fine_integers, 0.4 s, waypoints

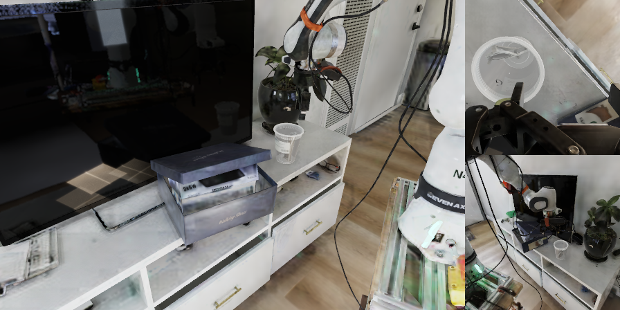R 436 -327 236, 0 1 -100, -45 89 0, 87. Camera 124 688 686, 43 -74 -51, -86 -50 0
43624,-32704,23624,-7310,30503,97,8743

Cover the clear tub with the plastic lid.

43578,-32621,23524,-7212,30556,110,8718
